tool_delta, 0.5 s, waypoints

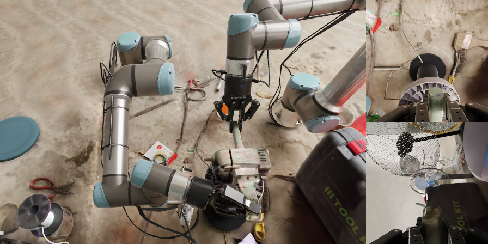R 175 639 235, 94 2 -33, -1 100 5, 32. L 160 629 488, 3 91 -42, 100 -1 5, 23. Camera 943, 0 78 63, 100 0 0

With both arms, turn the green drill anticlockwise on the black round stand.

R501503500501501500468 L501499505501500500477
